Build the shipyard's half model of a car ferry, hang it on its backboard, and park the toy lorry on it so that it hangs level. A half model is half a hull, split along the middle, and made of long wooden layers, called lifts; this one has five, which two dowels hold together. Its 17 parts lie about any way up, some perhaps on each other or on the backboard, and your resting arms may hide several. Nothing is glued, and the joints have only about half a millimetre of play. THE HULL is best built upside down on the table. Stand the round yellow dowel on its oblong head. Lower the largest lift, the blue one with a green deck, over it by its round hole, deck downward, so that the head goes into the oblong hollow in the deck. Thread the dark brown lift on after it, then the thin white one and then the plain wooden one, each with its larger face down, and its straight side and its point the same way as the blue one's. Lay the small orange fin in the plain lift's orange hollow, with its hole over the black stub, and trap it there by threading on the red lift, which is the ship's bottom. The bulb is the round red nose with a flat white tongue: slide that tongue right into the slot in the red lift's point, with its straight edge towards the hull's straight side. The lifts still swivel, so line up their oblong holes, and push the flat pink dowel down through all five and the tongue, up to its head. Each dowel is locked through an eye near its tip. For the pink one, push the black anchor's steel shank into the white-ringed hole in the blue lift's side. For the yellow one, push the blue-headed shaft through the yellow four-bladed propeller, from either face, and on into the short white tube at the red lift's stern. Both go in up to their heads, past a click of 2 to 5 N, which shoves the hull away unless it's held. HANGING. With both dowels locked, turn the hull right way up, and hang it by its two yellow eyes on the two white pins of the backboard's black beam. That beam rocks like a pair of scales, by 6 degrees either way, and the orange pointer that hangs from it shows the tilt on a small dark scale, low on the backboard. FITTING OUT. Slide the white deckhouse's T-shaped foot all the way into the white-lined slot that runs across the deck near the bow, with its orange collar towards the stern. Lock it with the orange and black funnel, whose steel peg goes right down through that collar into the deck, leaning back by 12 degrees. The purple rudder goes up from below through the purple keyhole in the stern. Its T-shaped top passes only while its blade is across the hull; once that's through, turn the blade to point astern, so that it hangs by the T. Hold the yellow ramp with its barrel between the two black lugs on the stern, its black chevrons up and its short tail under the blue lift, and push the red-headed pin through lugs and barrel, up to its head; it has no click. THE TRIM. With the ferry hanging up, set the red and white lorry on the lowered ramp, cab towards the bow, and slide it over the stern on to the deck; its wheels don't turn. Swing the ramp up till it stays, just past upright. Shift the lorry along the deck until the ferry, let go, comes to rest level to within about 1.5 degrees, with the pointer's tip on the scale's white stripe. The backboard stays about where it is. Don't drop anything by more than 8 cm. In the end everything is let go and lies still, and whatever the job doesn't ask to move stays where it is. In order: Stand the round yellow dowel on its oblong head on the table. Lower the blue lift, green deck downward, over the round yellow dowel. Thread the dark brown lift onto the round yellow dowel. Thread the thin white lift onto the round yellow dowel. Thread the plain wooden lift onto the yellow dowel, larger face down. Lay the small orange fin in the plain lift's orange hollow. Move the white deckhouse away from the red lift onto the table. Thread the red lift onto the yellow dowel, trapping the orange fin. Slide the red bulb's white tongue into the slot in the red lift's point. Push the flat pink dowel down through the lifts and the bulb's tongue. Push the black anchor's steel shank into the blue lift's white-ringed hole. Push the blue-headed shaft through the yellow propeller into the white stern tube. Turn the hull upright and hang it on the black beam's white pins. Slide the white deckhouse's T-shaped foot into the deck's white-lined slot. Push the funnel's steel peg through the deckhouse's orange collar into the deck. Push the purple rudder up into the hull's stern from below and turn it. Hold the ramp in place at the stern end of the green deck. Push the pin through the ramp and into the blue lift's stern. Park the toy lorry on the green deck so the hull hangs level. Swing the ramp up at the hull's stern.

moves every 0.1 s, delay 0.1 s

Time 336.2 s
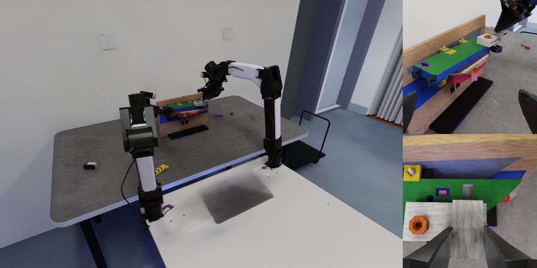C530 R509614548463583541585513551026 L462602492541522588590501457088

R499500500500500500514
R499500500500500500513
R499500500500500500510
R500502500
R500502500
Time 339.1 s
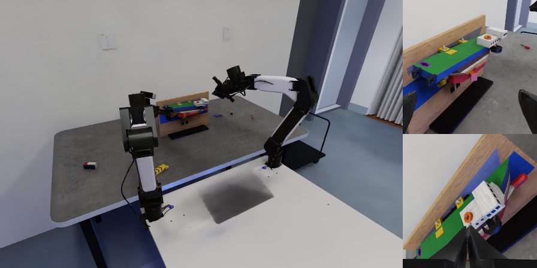C530 R517601535438542566558582503000 L462602492541522588590501457088

R484514516500511522500
R487516515499511521500
R490514513499510520500
R494508509500507515500
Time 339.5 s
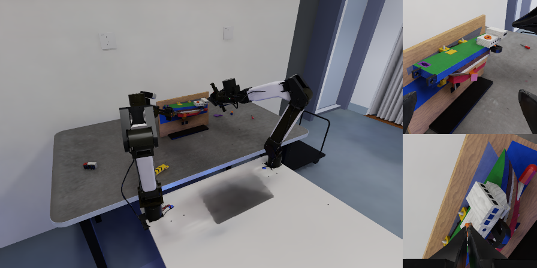C530 R511610540438530573537593494000 L462602492541522588590501457088

R497506506501506514500
R499507504500505513500
R500508503500505512500
R500505502500504510500
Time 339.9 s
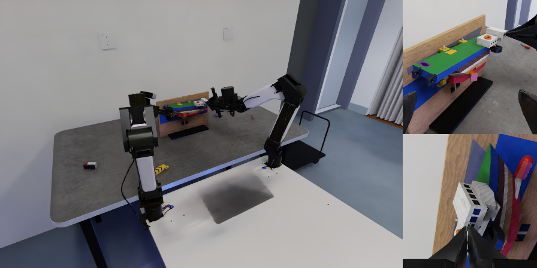C530 R510615541439521576523597491000 L462602492541522588590501457088

R501501502500503507500
R501501503500503506500
R501503503500503506500
R501506503500503506500
